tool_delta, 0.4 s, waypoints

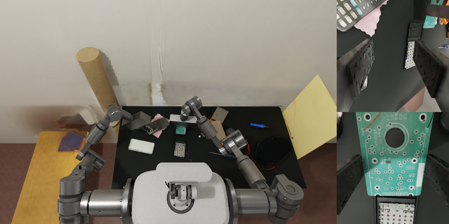R 102 1248 653, -2 99 16, 100 3 -8, 65. L -98 1192 613, 64 77 -1, 77 -64 -2, 41. Camera 1316, 1 85 53, 100 -1 0

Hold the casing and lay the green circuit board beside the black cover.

R556506534500501500496 L500491492500500500499
